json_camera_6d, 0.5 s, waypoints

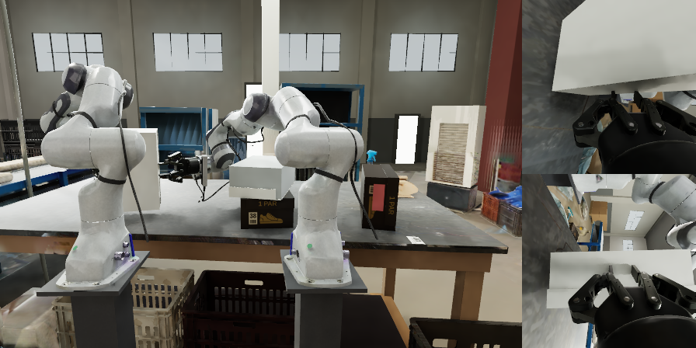R -420 -18 1358, -77 13 -63, 3 -97 -23, 44. L -642 -3 1307, 69 56 -46, 15 -73 -66, 44. Camera 437, 0 -98 -19
{"right": {"position": [-0.420, -0.018, 1.358], "rotation": [0.639, 0.195, -0.745, 0.026, -0.972, -0.233], "gripper": 0.044}, "left": {"position": [-0.642, -0.003, 1.307], "rotation": [0.711, -0.386, 0.589, 0.151, -0.733, -0.663], "gripper": 0.044}}

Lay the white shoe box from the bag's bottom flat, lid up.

{"right": {"position": [-0.510, -0.040, 1.336], "rotation": [0.658, 0.543, -0.521, 0.075, -0.736, -0.673], "gripper": 0.044}, "left": {"position": [-0.644, -0.039, 1.317], "rotation": [0.768, -0.586, 0.259, 0.054, -0.345, -0.937], "gripper": 0.044}}
